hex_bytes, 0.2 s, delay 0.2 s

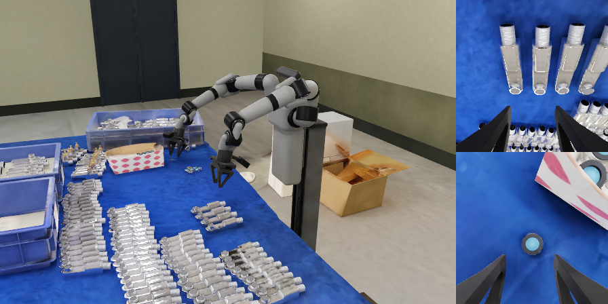R -279 750 2024, -19 92 -35, -88 0 48, 46. L -37 654 1450, -22 97 -10, 44 1 -90, 43. Camera 787, 0 34 94, 100 0 0

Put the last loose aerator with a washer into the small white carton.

8087FF8768008008007D580080080080080080083A
